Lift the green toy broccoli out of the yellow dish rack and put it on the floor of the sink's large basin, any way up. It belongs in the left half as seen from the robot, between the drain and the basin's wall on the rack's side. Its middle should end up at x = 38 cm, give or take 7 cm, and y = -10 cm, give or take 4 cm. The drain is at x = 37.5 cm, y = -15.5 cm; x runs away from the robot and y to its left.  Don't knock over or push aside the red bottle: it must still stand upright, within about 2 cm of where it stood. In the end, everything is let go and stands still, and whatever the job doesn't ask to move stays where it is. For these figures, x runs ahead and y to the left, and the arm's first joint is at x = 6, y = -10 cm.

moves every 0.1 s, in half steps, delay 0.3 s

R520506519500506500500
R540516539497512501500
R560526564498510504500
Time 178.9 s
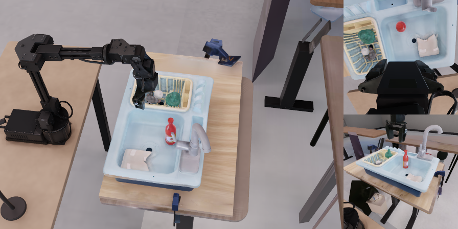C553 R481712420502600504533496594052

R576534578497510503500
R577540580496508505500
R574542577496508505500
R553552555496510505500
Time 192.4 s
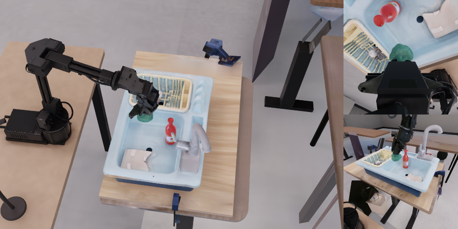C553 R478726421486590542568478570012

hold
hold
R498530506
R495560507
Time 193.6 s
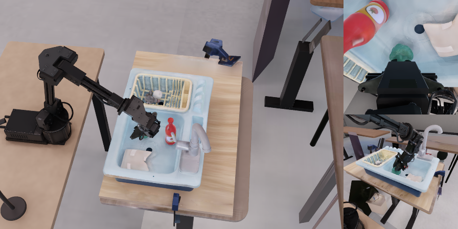C553 R477745421481583552568474568012

R503510499
R501510498
R501510498
R503510499
R503510499
R501510498
R501510498
R503510499
R501510498
R501510498500502500528
R503510499500502500528
R500508500500500500521
R502504501
R503504499
R501504498
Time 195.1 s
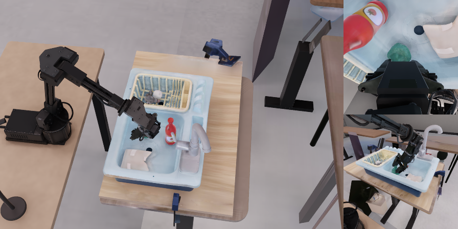C553 R477746421480583552568474568037

hold
R501480498
R500458496
R499428493
R498406488
R501404487496502494500
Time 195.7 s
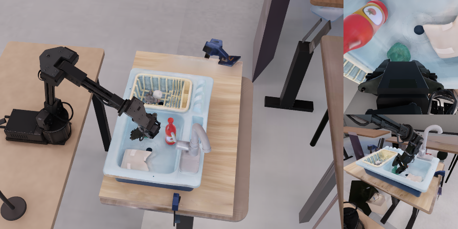C553 R476745421479582553568474568039

R500416489496504494500
R502452494498502495500
R503480497498502495500
R501492498
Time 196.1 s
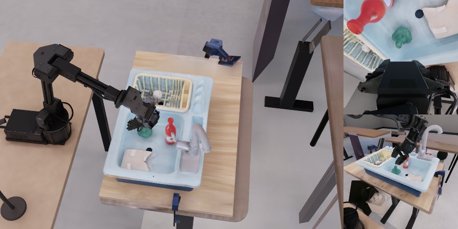C553 R475730420477581553568475569039

R502492501
R503492499
R503492499
R502492501
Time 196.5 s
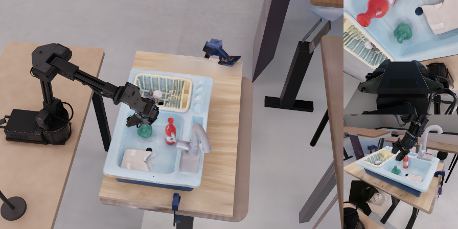C553 R475727419477582553568474569039

R503492499
R503492499
R502492501
R502492501
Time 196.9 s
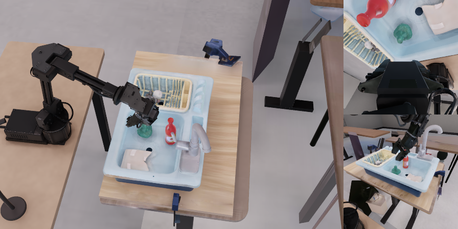C553 R475727419477582553568474569039

R503492499
R503492499
R502492501
R503492499
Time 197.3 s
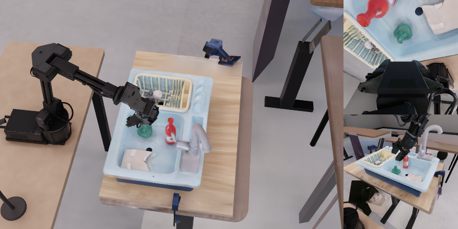C553 R475727419477582553568474569039

R503492499
R503492499
R502492501
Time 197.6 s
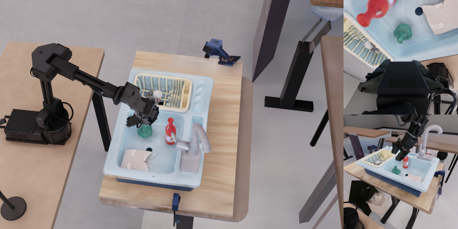C553 R475727419477582553568474569039

R502492501
R503492499
R503492499
R502492501
R502492501
done
